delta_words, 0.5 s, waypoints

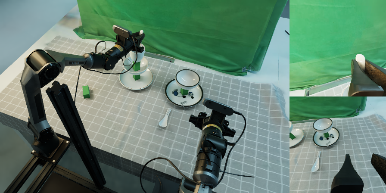R 235 656 429, 27 58 77, 93 6 -37, 45. L -18 610 835, 63 0 78, 78 1 -63, 15. Camera 875, 0 78 62, 100 0 0

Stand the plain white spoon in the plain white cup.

R right 0 open 1 L right 1 down 4 away 2 tipaway 0 close 15
